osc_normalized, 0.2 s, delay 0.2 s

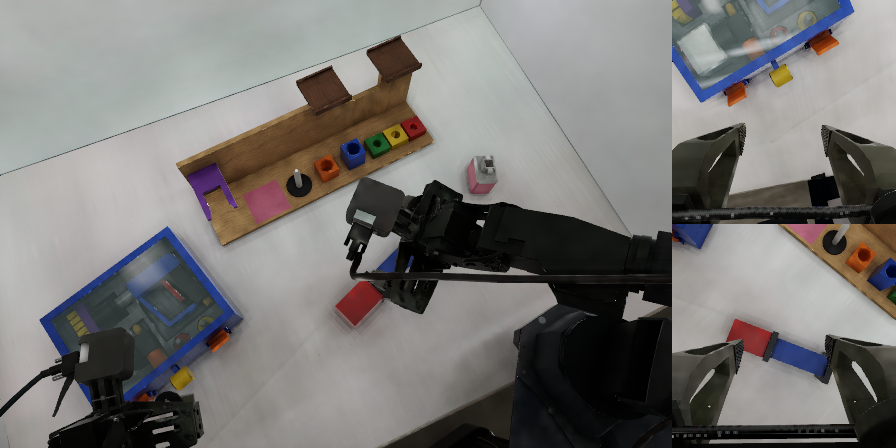R 270 -126 211, 41 20 -89, 58 -81 8, 68. L 242 230 171, 19 -4 -98, -33 -94 -2, 68. Camera 153 15 763, 31 -17 -94, -51 -86 -1

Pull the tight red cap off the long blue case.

[-0.001, -0.008, -0.032, 0.021, 0.042, -0.108, -1.00, -0.002, -0.074, -0.020, -0.044, 0.028, 0.099, -1.00]
